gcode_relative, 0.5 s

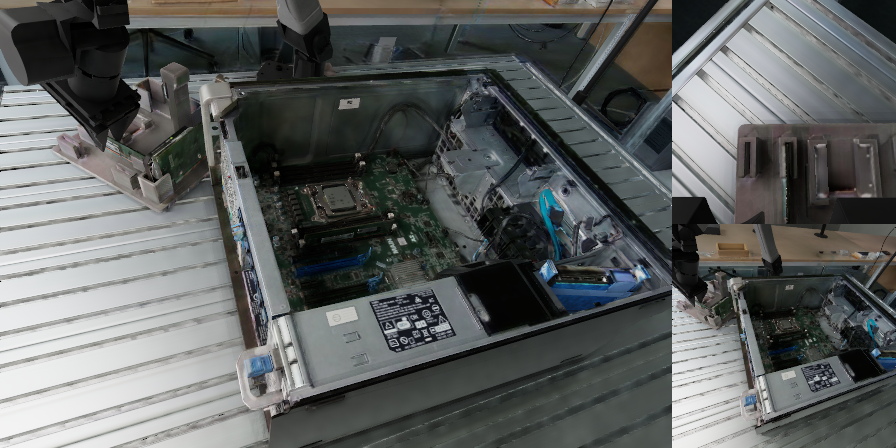R 330 -215 41, -12 -47 -87, -97 25 0, 27. Camera 746 186 497, -65 -6 -76, -25 96 15

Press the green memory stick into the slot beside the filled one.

G91 G1 X-1.0 Y-0.4 Z-0.5 A-0.3 B0.1 C-0.2 S27.6
